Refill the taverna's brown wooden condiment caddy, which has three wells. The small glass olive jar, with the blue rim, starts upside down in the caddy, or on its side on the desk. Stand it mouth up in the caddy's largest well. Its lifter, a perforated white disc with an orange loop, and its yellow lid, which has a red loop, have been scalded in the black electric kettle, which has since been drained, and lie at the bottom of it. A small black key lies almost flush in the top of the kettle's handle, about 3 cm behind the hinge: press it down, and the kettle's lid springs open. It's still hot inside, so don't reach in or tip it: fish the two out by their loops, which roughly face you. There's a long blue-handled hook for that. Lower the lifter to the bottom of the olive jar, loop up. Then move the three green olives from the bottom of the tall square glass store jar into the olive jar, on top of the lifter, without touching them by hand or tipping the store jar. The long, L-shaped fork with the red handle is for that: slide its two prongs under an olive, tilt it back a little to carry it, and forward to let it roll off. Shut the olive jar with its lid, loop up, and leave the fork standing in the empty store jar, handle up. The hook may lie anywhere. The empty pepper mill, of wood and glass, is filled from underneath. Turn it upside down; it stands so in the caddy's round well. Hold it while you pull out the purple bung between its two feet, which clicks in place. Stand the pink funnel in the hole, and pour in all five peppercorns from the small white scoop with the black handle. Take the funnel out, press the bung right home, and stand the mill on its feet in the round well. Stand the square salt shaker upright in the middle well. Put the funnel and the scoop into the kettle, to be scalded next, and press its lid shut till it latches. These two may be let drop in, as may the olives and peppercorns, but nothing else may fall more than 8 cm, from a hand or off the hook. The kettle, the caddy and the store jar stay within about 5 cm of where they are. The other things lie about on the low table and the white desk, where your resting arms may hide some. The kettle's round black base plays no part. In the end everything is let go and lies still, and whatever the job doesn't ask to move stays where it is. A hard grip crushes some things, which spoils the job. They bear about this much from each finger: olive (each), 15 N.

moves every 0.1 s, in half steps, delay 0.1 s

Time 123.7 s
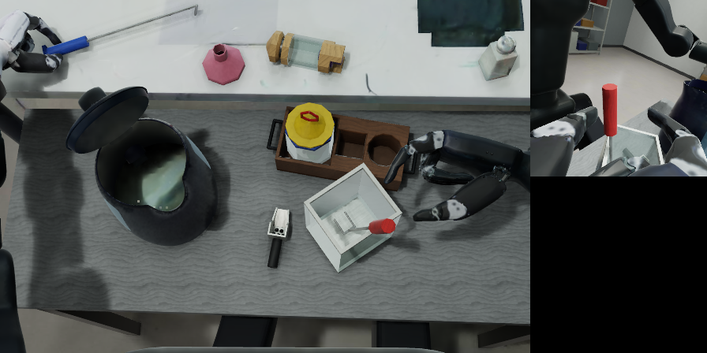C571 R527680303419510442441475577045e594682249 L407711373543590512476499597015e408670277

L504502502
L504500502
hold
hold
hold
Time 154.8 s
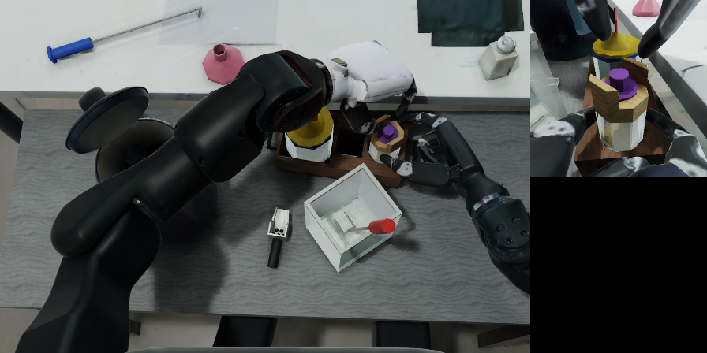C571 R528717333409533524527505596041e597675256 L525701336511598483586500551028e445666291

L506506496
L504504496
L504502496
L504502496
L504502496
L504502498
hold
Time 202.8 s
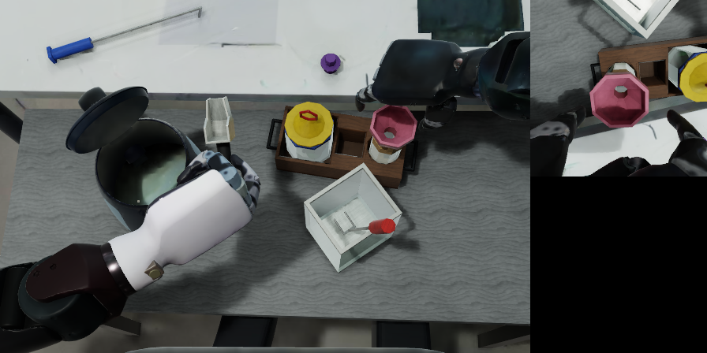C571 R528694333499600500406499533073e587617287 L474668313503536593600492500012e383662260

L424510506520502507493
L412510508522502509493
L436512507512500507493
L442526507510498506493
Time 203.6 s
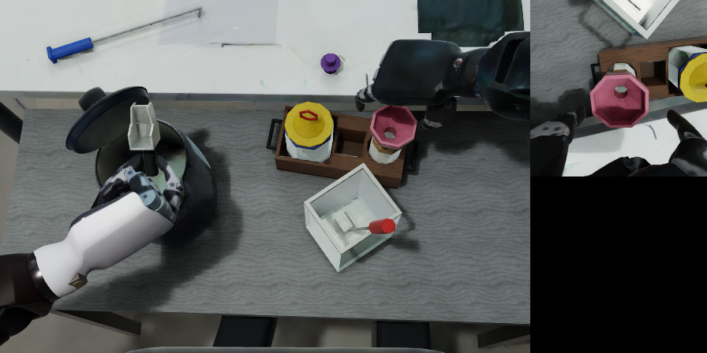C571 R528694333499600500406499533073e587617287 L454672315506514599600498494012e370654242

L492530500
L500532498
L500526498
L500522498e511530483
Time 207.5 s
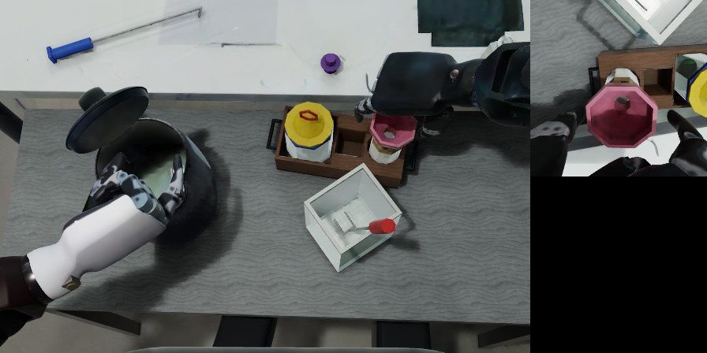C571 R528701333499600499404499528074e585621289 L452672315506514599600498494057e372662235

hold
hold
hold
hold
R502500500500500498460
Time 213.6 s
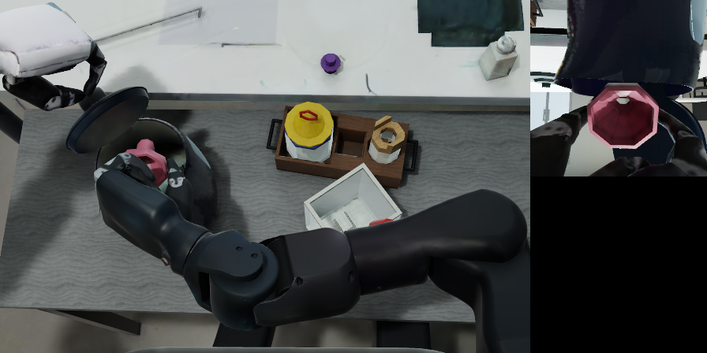C571 R451681314497550587400498498056e539662284 L436666333504599489578504563000e377628268

hold
hold
R500500500500500500533
R500500500500500500533
R500500500500500500523
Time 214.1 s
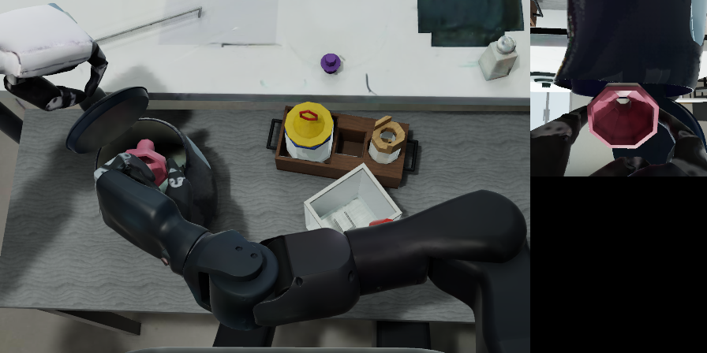C571 R451681314497550587400498498066e539662284 L436666333504599489578504563000e377628268

R500502500500500500505
hold
hold
hold
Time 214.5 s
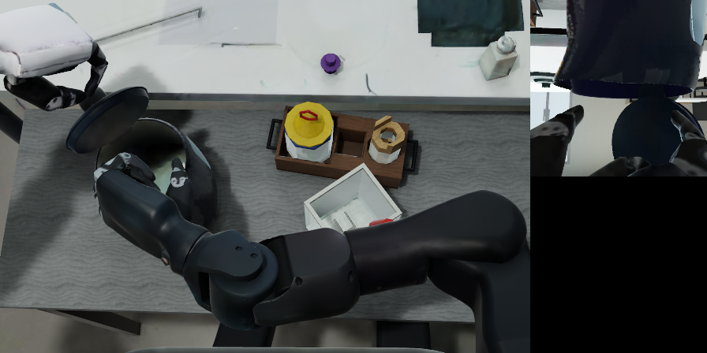C571 R451681314497549587400498498078e539662284 L436666333504599489578504563000e377628268

hold
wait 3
R508468500498502502500
R516436501498504504500
R540448500495512512500
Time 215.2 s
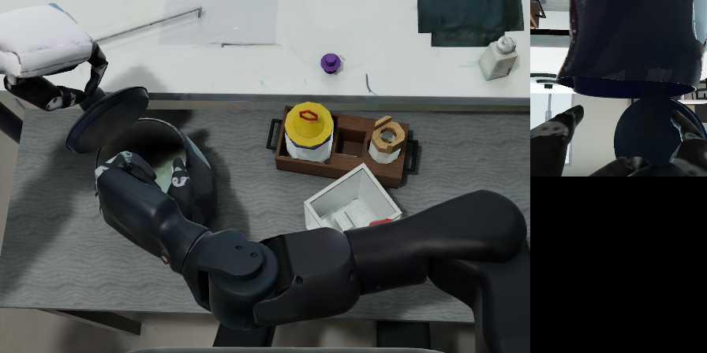C571 R451679314498551586400498499078e540662284 L436666333504599489578504563000e377628268

R566478505493520518500
R562506503491518514500e543552474
R566522501487518515500e546566460
R574526499483522521500
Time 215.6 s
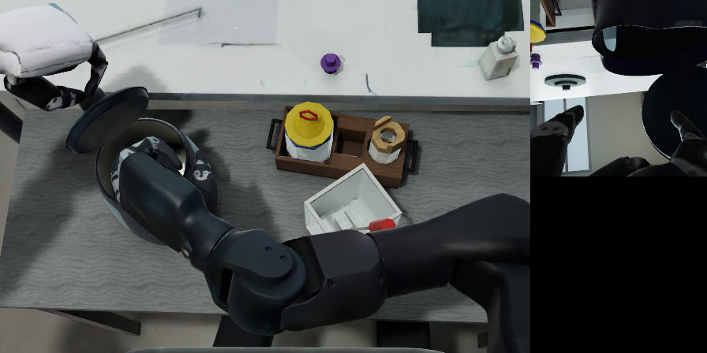C571 R459674314501553585401489508078e544664284 L436666333504599489578504563000e377628268

R566526497485520517500
R568524501487520517500
R574520501487522519500e539564442
R564518501489520515500e529562441
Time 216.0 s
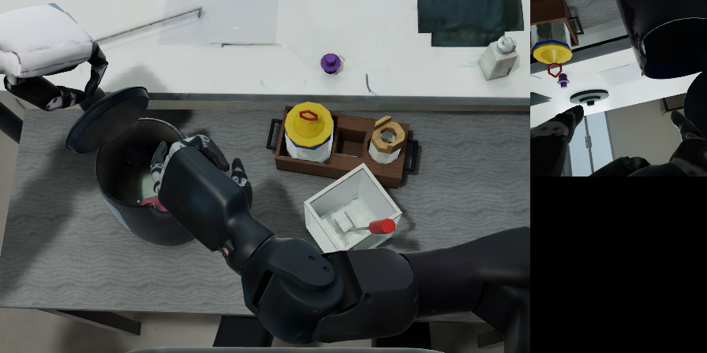C571 R471676315505560580405477523078e552674276 L437666333504599489578504563000e377628268

R566526499485520517500
R570524503483522521500
R562516505487520517500e524542449
R564514509489520515500e517544445
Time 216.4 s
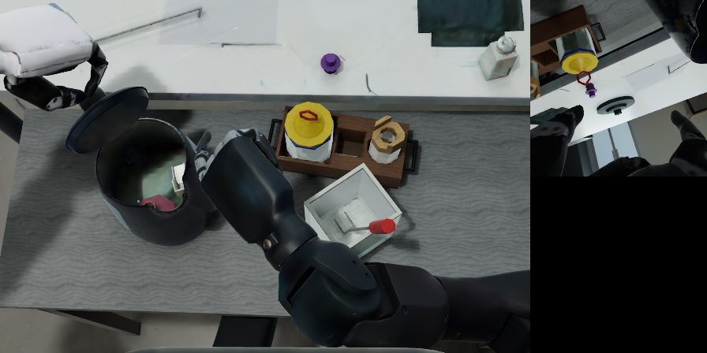C571 R483679316508567574413469538078e557683267 L437666333504599489578504563000e377628268

R569516511485524521500
R552512506489518517500
R555508509489518517500
R567506517489522521500e506528454
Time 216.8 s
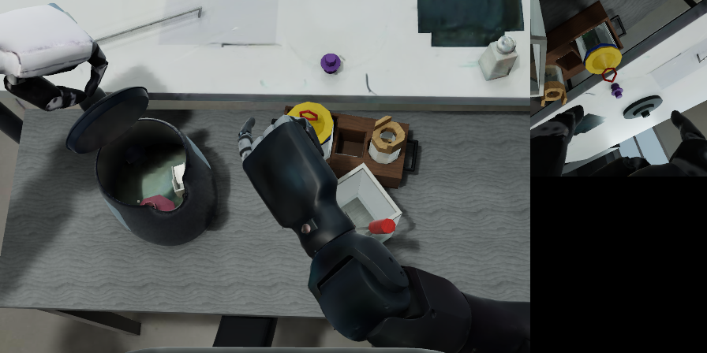C571 R493681318510573567422463551078e560689259 L437666333504599489578504563000e377628268

R557502517491518516500e498530454
R553508516489518517500
R553504518487520523500
R547498518493518518500
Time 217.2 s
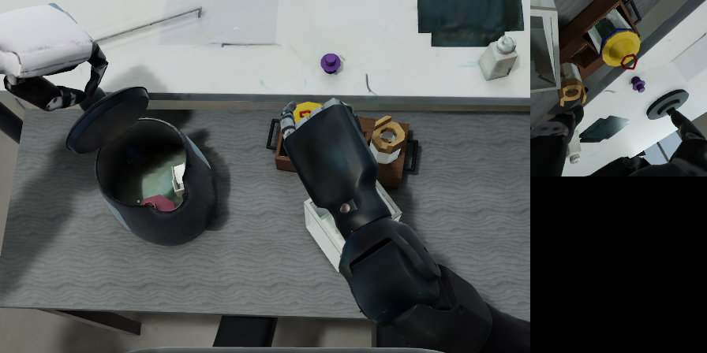C571 R503682322511578562432460562078e561692254 L437666333504599489578504563000e377628268

R551498524493520516500e485514481
R557500529489522519500e477512481
R547500524491518516500
R541504524489518517500
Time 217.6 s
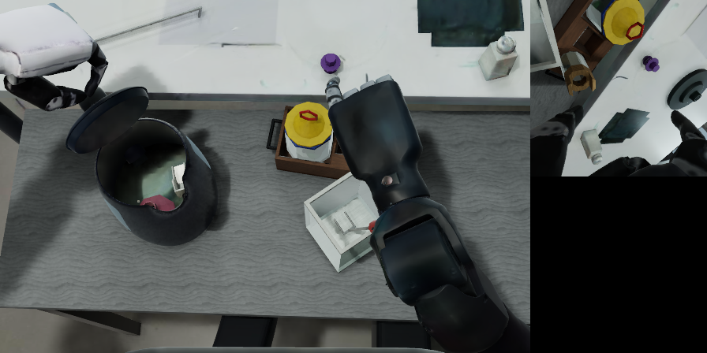C571 R515681328508583556450455574078e559694251 L437666333504599489578504563000e377628268

R552504532487522521500
R543500526491520516500e474502499
R545496528491520516500e466502502
R548500532487524523500
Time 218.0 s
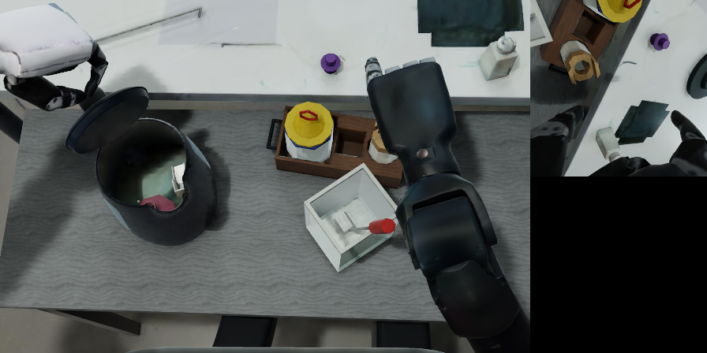C571 R524681333506587549465456582078e557694251 L437666333504599489578504563000e377628268

R533502522491516516500
R535496526493518516500
R546498532489522521500e465490520
R560500539485530525500e455486526
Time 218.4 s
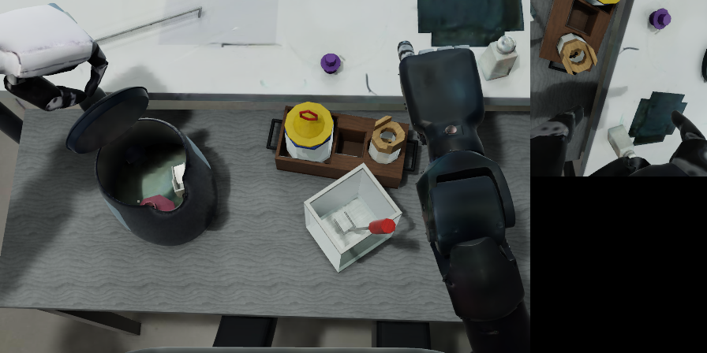C571 R532683338502591542481459589078e553693253 L437666333504599489578504563000e377628268

R552500538487528527500
R546500538487528527500
R548500538487528527500
R550500538487528525500e462468542
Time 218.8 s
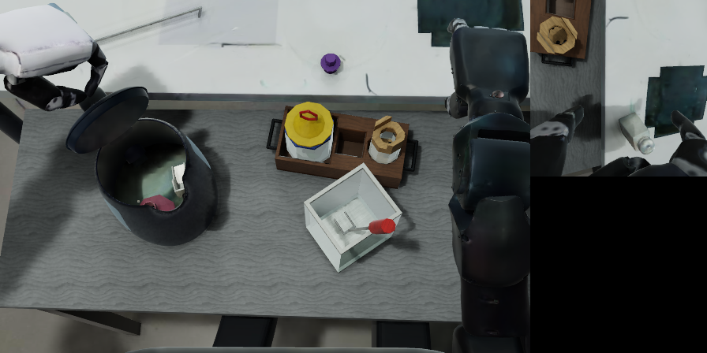C571 R543684344495594534504466594078e548691257 L437666333504599489578504563000e377628268

R548498538487528525500e456464546
R538500536487526529500
R532498537487524527500
R523492527493516516500e474464537
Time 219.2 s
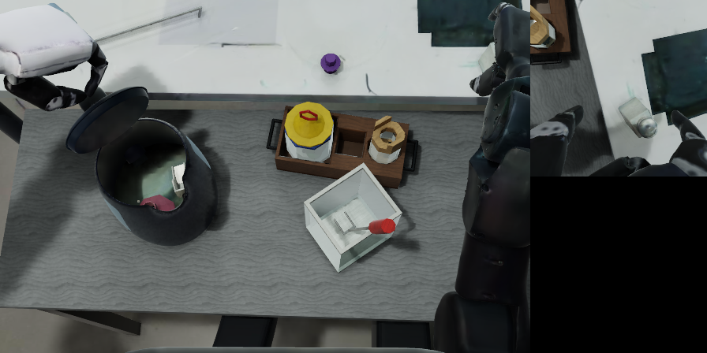C571 R554687351484595526530480593078e543685265 L437666333504599489578504563000e377628268

R525490523495514512500e470464533
R517492523495514514500
R513492525495514514500
R515488521496512510500
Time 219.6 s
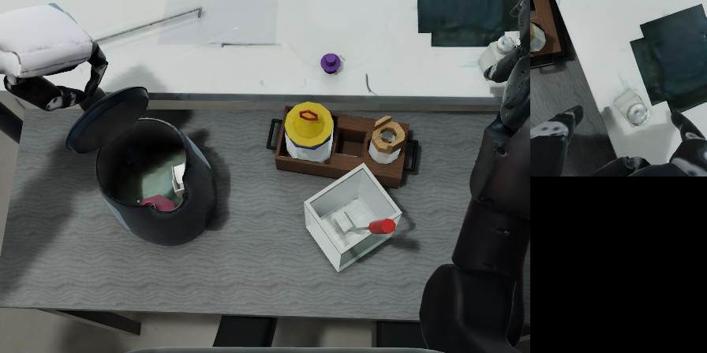C571 R560688354478595522542489590078e540679271 L437666333504599489578504563000e377628268

R519490517498510508500e479468525
R519490515498510506500e475468523
R507490516498506510500
R497490516500504508500
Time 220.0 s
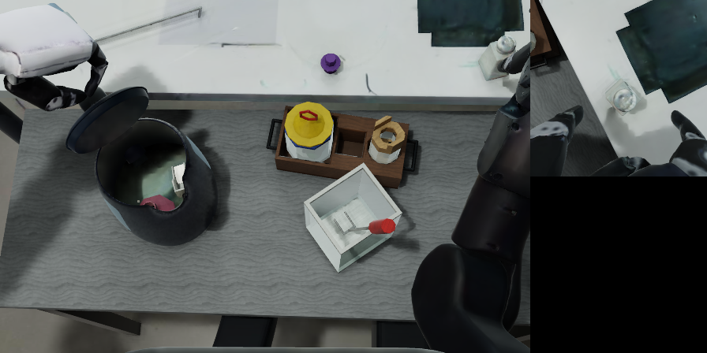C571 R565689356475595521550494586078e538675275 L437666333504599489578504563000e377628268

R507490514500506506500
R513494511498508506500e485472519
R508492510500504504500e485476517
R496484510
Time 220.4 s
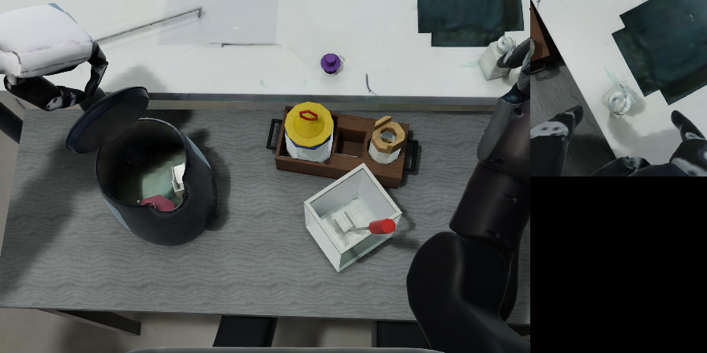C571 R567690357473594520554498584078e537672277 L437666333504599489578504563000e377628268

R488488507
R494492504
R496492504
R496492504
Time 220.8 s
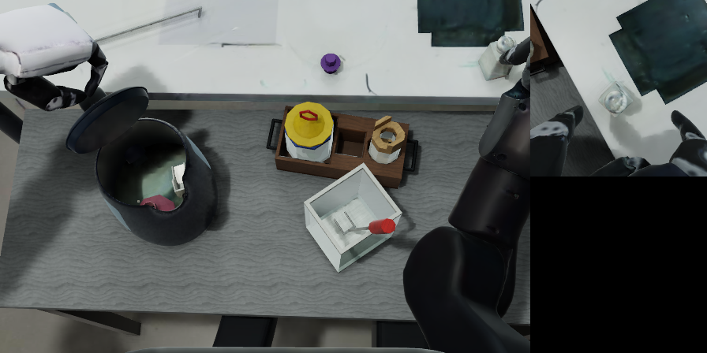C571 R566689358472594521554497584078e536671278 L437666333504599489578504563000e377628268

R498494502
hold
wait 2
L513502481
L528506465
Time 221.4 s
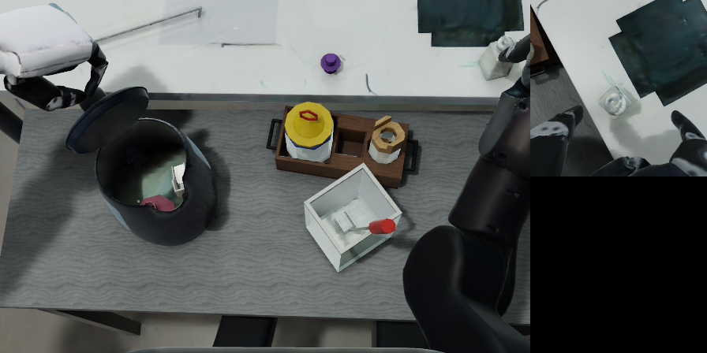C571 R566688358472594521553497585078e536670278 L437666333504599489578504563000e377628268

L536510452
L534516450
L534524452
L532528454
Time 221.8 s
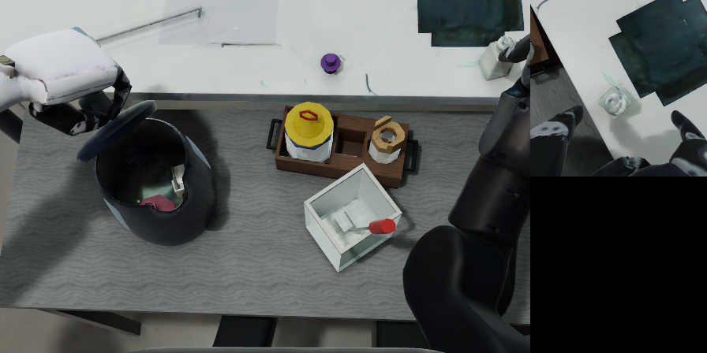C571 R566688358472594521553497585078e536670278 L444668325504599489578503563000e376629266

L519520469
L515524475500500500500
L513528479
L515532475
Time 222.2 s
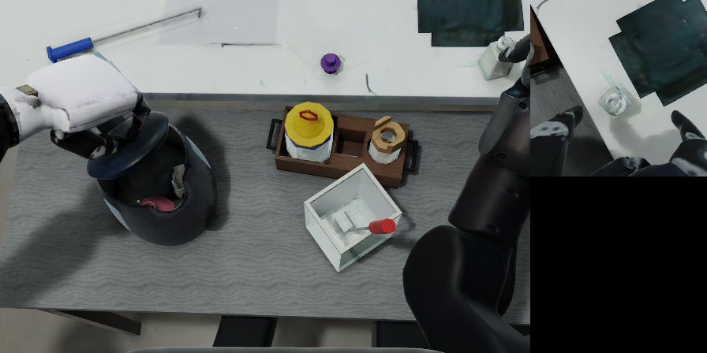C571 R566688358472594521553497585078e536670278 L448672320504599490578503563000e375631265

L507524482
L507520488
L506518492
L506520490
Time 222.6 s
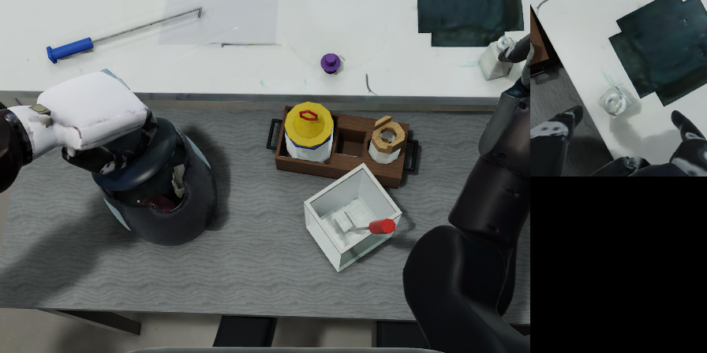C571 R566688358472594521553497585078e536670278 L450676317504599490578503563000e375633264

L506518492
L506518492
L506518492
L506516492e502522498
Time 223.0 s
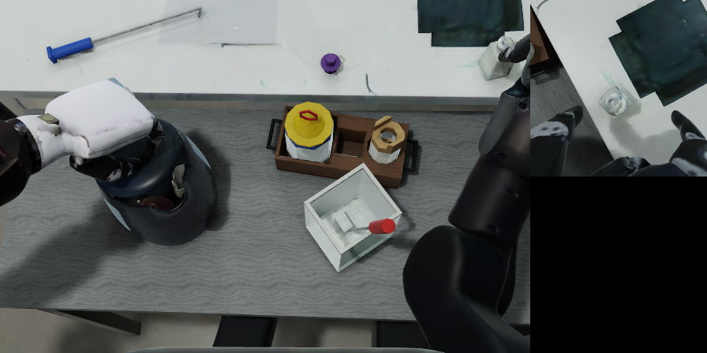C571 R566688358472594521553497585079e536670278 L450678316504599490578503563000e375635264

L504512494e502518498
L502508496
hold
hold
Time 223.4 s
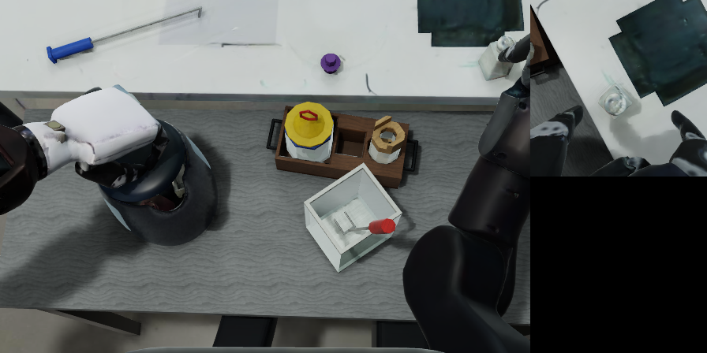C571 R566688358472594521553497585079e536670278 L451680315504599490578503563000e375637264

L500506498
L500510498
L502514498
L502514498
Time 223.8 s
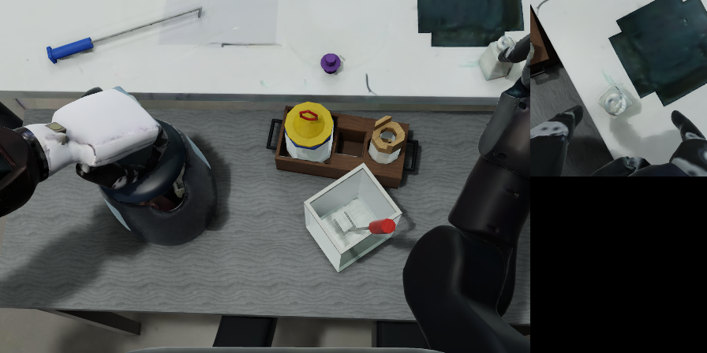C571 R566688358472594521553497585079e536670278 L451681315504599490578504563000e375638264

L502514500
L502516498
L502516498
L500516498
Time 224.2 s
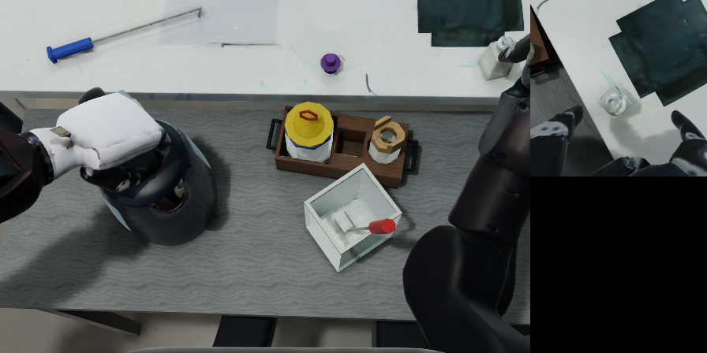C571 R566688358472594521553497585079e536670278 L451683315504599490578503563000e376639264

L502518498
L502522496e504524496
L500522494e504522498
L500500500500500500500
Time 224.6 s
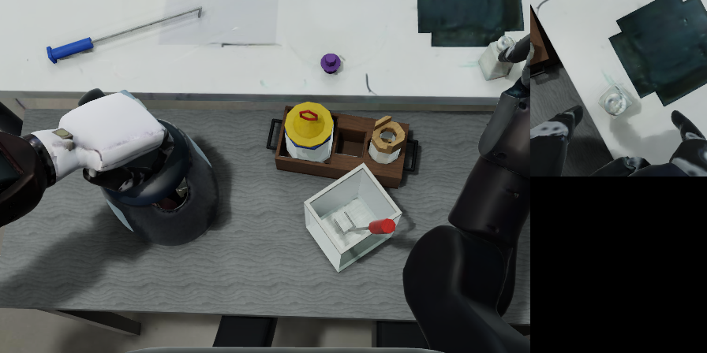C571 R566688358472594521553497585079e536670278 L452683315505600492578501562000e376640263

L500500500
hold
hold
L504470504500500500530
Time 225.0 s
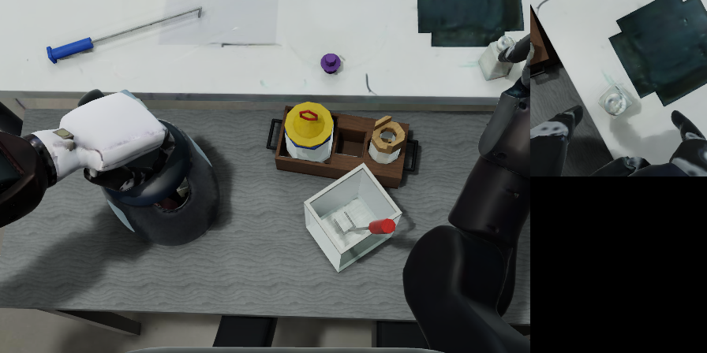C571 R566688358472594521553497585079e536670278 L453683315505600492578501562000e376641264

L508438508500500500530
L527452529504498500520
L548480550508496500505
L560508551
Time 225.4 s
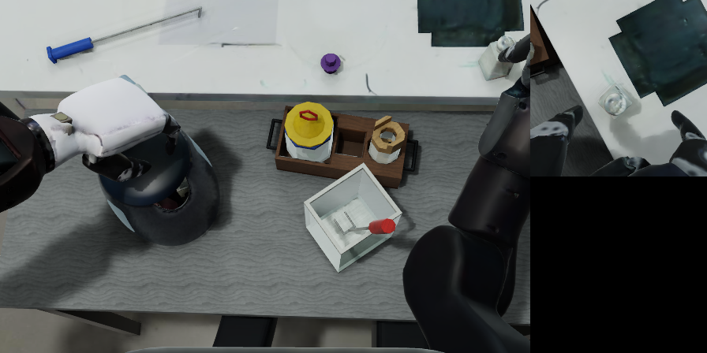C571 R566688358472594521553497585079e536670278 L455677318505600492577501564024e379639267

L562520545502500502500
L560520549e562542549
L560522547502498500500e564544545
L541512528
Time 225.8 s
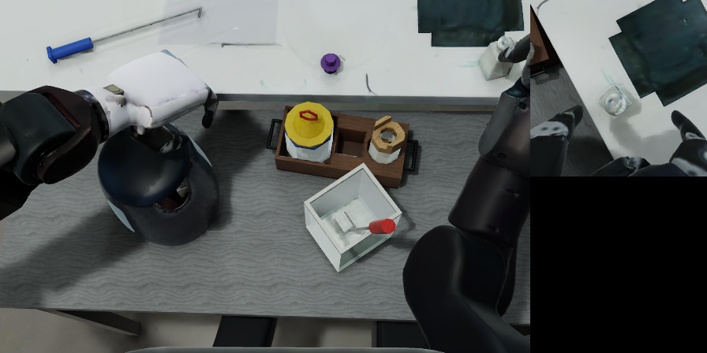C571 R566688358472594521553497585079e536670278 L466681327503600494576501565024e389645277

L539514528500498500500
L544518540
L558524547502498500500e568534535
L541514528e547530520
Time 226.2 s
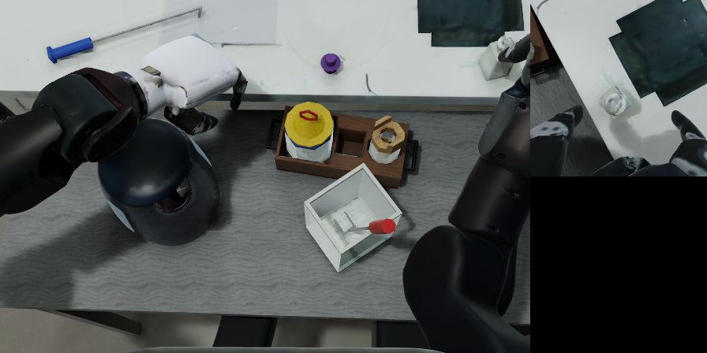C571 R566688358472594521553497585079e536670278 L474685334503600495575501566024e398650283

L541514528500498498500
L544520538502498502500
L556524547
L543510528e549522516
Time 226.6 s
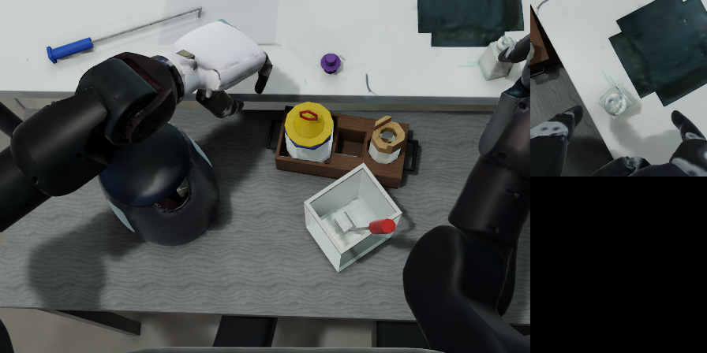C571 R566688358472594521553497585079e536670278 L481689341502600496573501568024e407654287

L541510530502500500500e551522514
L548516540502496498500
L556524547
L541514528
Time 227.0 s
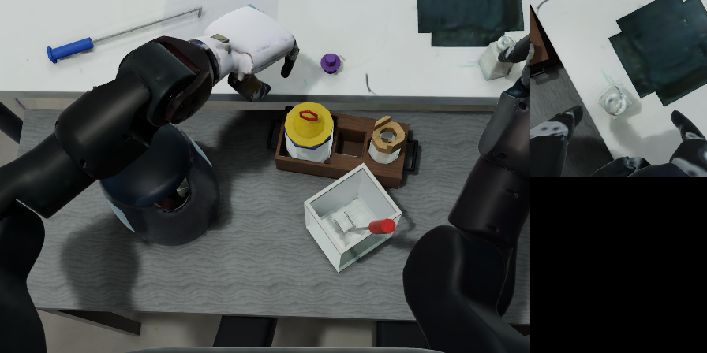C571 R566688358472594521553497585079e536670278 L488692347502600497572501569024e417657290

L541510530504500500500
L542512538506498502500
L546516538
L543512530e558504509
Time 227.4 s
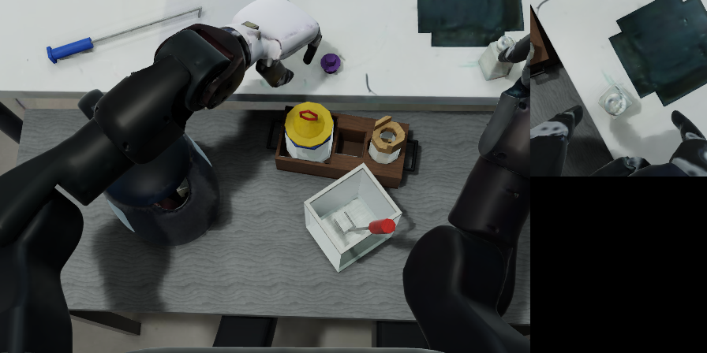C571 R566688358472594521553497585079e536670278 L496696354502600498571500570025e427658293

L525504519e536504504
L521502515
L519502517502498500500
L521500519
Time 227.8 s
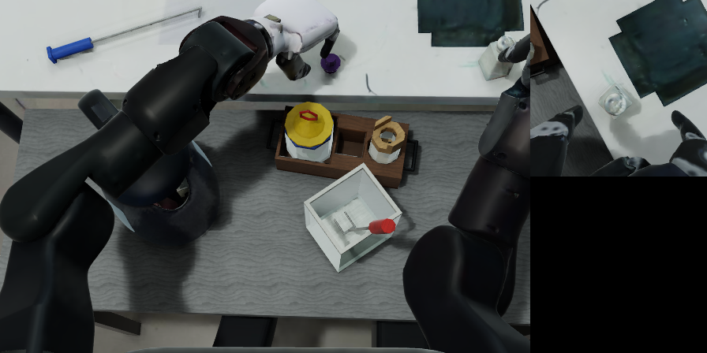C571 R566688358472594521553497585079e536670278 L501699358501600498572501570025e435658294

L519498515
L515498513
L513500513
L515500511
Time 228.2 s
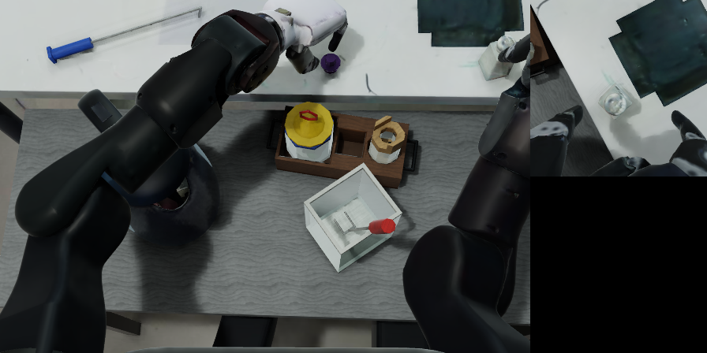C571 R566688358472594521553497585079e536670278 L505700361501600498571500571025e440657295

L515500511
L510498510
L506496506
L502496504
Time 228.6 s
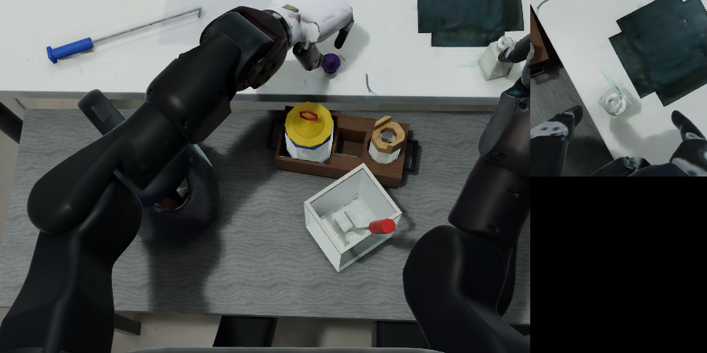C571 R566688358472594521553497585079e536670278 L507701362501600498571501571025e443656295

L502496504
L502496504
L502494502
L502496502
